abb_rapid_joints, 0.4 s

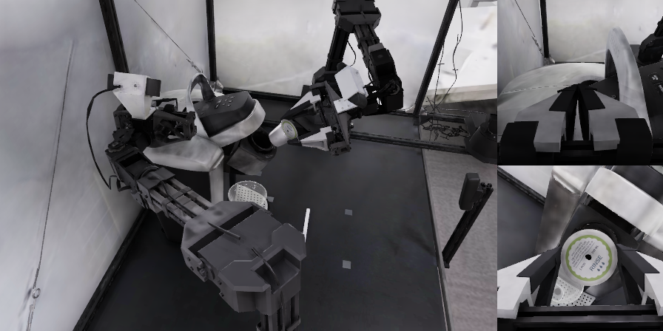R joints 17 15 -5 108 -86 -106, 61 4 317, 90 29 -32, 41 -82 40, 49. L joints 54 6 7 -91 55 100, 305 38 358, -3 -99 -11, -100 2 3, 0. Camera 11 654 800, 16 -72 -67, -98 -22 0
T_ROB_R: MoveAbsJ [16.6,15.0,-4.9,108.5,-86.0,-106.1], vmax, fine, tool0;
T_ROB_R: g_MoveTo 49.3;
T_ROB_L: MoveAbsJ [53.8,6.3,6.9,-91.2,54.9,99.8], vmax, fine, tool0;
T_ROB_L: g_MoveTo 0.0;

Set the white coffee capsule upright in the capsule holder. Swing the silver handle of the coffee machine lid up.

T_ROB_R: MoveAbsJ [13.2,12.6,-1.4,107.1,-82.3,-105.6], vmax, fine, tool0;
T_ROB_R: g_MoveTo 39.2;
T_ROB_L: MoveAbsJ [53.8,4.9,6.1,-91.6,55.6,99.9], vmax, fine, tool0;
